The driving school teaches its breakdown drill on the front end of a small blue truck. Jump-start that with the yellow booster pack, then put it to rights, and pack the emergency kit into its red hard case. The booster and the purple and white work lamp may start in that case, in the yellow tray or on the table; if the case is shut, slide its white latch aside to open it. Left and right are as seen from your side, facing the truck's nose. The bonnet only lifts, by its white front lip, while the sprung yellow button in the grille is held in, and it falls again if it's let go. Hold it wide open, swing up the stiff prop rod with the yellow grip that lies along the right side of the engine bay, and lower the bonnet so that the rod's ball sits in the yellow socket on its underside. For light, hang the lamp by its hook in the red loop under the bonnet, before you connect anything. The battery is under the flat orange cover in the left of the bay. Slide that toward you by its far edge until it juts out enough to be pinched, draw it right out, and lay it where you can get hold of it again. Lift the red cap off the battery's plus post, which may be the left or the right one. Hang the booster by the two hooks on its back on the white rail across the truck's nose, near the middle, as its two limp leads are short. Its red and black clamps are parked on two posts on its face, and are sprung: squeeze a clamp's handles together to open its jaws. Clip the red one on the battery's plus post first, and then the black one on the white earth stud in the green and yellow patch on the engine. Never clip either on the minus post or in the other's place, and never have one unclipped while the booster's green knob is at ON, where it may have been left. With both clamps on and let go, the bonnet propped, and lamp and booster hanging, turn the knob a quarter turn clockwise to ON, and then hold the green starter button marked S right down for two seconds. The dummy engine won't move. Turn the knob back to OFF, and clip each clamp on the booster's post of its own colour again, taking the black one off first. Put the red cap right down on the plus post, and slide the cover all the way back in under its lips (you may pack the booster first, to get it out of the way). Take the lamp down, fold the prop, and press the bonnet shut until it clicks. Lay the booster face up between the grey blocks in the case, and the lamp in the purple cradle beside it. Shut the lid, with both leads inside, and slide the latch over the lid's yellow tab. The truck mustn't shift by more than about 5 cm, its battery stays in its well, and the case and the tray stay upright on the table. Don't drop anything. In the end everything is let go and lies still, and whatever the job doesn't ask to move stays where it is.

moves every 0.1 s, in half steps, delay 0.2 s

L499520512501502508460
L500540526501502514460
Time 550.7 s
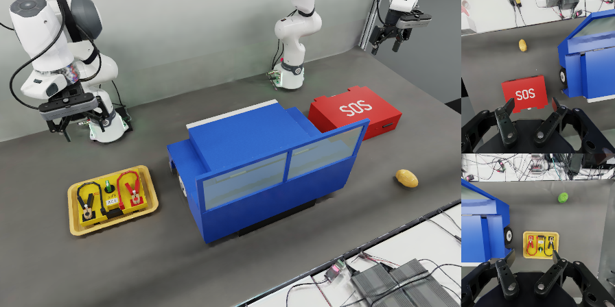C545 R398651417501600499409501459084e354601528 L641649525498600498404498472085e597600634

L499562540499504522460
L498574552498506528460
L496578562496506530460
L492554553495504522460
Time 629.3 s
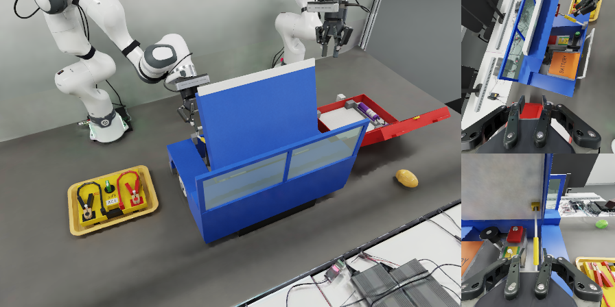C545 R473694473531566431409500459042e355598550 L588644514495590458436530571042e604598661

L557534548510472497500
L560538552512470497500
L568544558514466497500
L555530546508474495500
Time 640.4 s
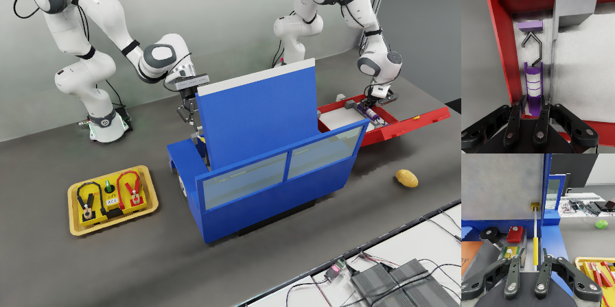C545 R473693473531566431409500459042e355598550 L680762590503597524409513461036e606612611

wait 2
L498498498
L496496498
L496496498
L496496498
L496496498
L494496498
L494496498
L496496498
L496496498
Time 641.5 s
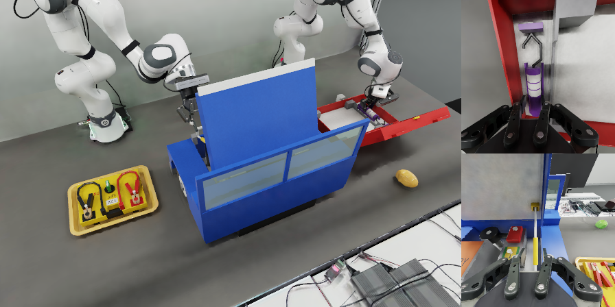C545 R473693473531566431409500459042e355598550 L681762590503597524409513461036e606612611

L496496498
L496496498
L496498498
L496498500
L498498500
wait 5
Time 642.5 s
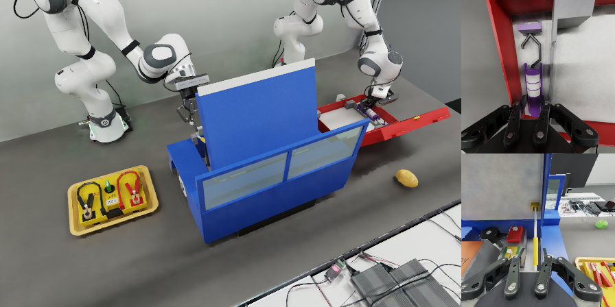C545 R473693473531566431409500459042e355598550 L680762590503597525409513461036e606612611

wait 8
L498498502500500500464
L498498502500500500464
L498498502500500500465
L498498500500500502472
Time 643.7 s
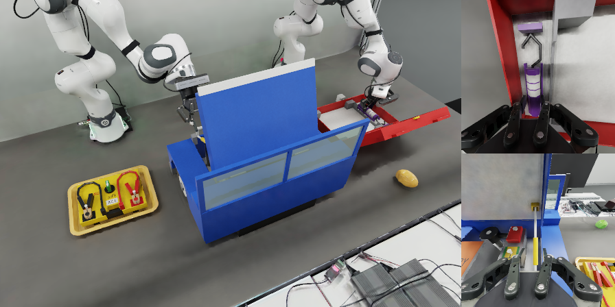C545 R473693473531566431409500459042e355598550 L680762590503597524409513460032e606612611

L498498500500500502472
L498498500498500500472
hold
hold
